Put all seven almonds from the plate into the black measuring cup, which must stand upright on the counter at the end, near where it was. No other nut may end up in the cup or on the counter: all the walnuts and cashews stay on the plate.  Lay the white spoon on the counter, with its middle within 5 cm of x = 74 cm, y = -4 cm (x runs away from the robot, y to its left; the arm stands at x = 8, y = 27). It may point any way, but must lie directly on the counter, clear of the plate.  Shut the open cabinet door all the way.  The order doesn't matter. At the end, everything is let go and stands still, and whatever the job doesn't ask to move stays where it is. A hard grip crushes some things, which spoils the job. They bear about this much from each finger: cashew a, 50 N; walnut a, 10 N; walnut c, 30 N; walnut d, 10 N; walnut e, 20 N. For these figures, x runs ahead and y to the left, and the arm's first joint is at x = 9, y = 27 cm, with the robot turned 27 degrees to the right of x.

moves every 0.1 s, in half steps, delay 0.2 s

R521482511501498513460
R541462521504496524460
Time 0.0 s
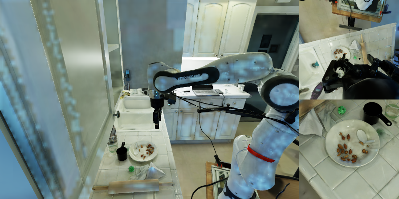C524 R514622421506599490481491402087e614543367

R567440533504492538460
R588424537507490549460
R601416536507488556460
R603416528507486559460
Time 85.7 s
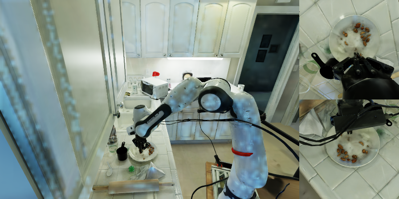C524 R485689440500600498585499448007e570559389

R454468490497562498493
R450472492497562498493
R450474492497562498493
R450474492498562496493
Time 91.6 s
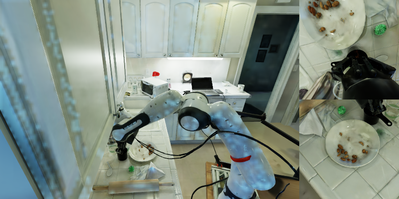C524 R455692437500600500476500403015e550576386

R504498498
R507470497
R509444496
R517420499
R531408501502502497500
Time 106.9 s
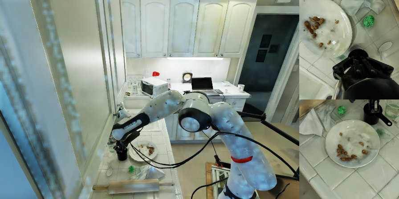C524 R455691438501600502438502422006e550575384

R490512496494498501494
R490512496494498501494
R490512496494498501494
R490512496494498501494
R490512496494498501494
R492510497
R493506500
R496502500
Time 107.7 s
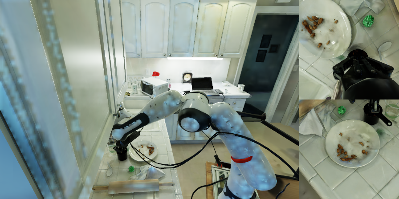C524 R455692437500600500438501422006e550576384

R496500500
R497498498
R497498498
hold
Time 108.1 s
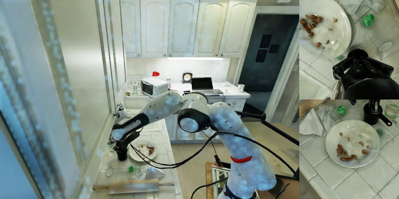C524 R454692437500600500438500422006e549576385

hold
R498500499500498500514
R498500499500498500511
R498500499500500500510
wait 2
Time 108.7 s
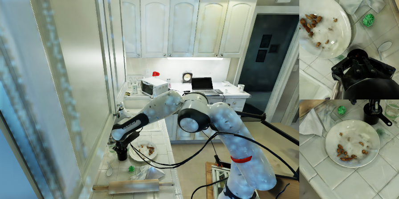C524 R454692437500600500438500421016e549576385

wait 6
R504472498
R505446496
R517422499
R532404502502500497500
R562420518511502490500
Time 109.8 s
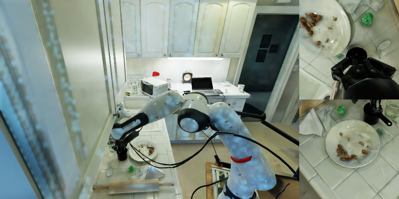C524 R453689438499600500438499421016e550575384

R587446534519502486500
R607472540525502480500
R616494541527504479500
R616502538527504479500
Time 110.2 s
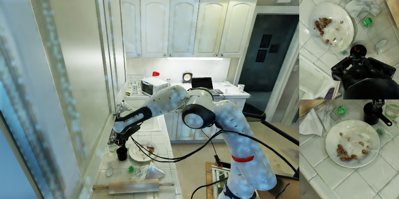C524 R459679443502600506439506421016e554570383

R612504541530506483500
R587500527524504489500
R584504528523504491500
R588510530525504490500
